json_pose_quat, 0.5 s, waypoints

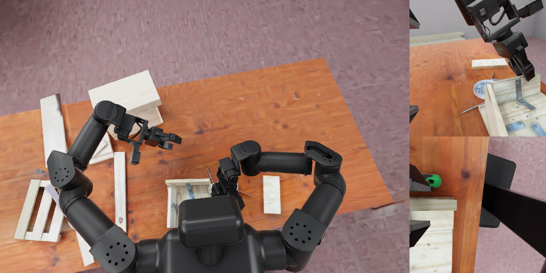R 178 -49 86, -46 19 -87, -13 95 28, 37. L 415 104 215, -20 -86 -47, 13 46 -88, 87. Camera -10 0 1226, 41 -1 -91, -7 -100 -2
{"right": {"position": [0.178, -0.049, 0.086], "rotation": [0.229, 0.095, -0.961, -0.121], "gripper": 0.037}, "left": {"position": [0.415, 0.104, 0.215], "rotation": [0.054, -0.107, -0.852, 0.510], "gripper": 0.087}}

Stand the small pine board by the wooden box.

{"right": {"position": [0.202, -0.057, 0.147], "rotation": [0.222, 0.098, -0.963, -0.122], "gripper": 0.038}, "left": {"rotation": [0.054, -0.107, -0.852, 0.509], "gripper": 0.088}}
